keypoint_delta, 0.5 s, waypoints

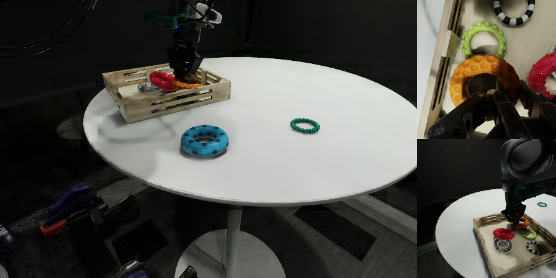R -85 232 693, -17 98 -13, -67 -2 74, 25. Camera 274, -1 53 85, 100 2 0

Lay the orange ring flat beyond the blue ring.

R599428463505503532539505496
